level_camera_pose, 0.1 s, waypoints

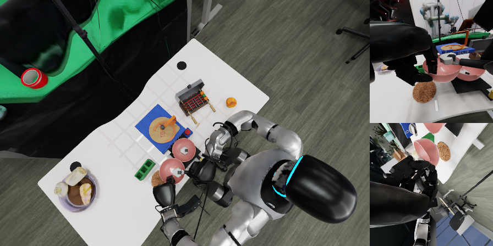R 37 784 -27, -58 81 0, 4 3 -100, 12, tips -8 78 126, 2 100 124, -44 51 62. L -55 826 -78, 13 97 23, 9 22 -97, 2, tips -13 -84 122, -10 -94 121, -52 -48 59. Camera 950, 0 97 24, 100 0 0
R509696243442581500504503400012t500500500i500500500m500500500 L486707231513597523509522403002t500500500i500500500m500500500

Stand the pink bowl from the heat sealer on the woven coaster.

R507694242470595500494498400000 L486706231512597523509522403000
